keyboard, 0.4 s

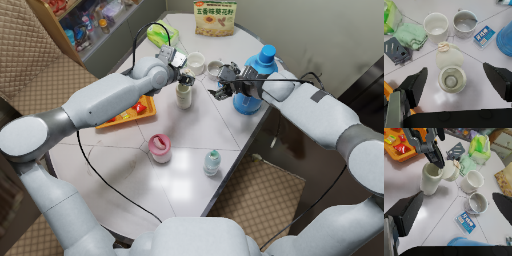R 89 874 529, -50 69 52, 44 -32 84, 90. L -21 930 575, 28 84 47, 88 -4 -47, 75. Camera 1147, 1 93 37, 100 -1 0

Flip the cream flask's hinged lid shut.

R> a35 f105 s1 i3 e4 j20 L> f8 w4 k1 q4 j3
